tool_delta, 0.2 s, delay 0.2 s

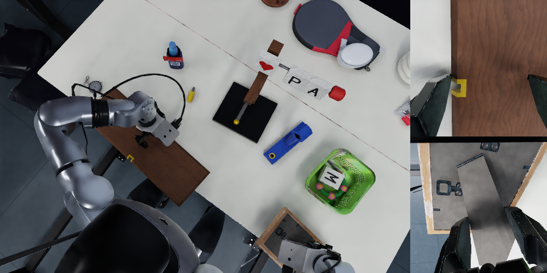R 252 748 -124, 2 100 8, 28 -8 96, 39. L -147 814 184, 3 97 -24, -60 -18 -78, 70. Camera 833, 0 98 22, 100 0 0

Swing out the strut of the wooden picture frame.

R485480520501505508461 L500500500500500500501
